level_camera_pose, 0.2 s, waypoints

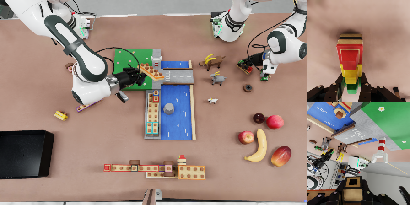R -60 818 452, 72 42 55, -68 23 70, 32. L 535 1018 618, -34 87 36, -73 0 -68, 31. Camera 1047, -2 94 33, 100 2 0
R485705363572542555432523570032 L634754404466587536427500432031

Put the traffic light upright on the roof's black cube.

R485705363572542555432523570000 L634754404466587536427500432000
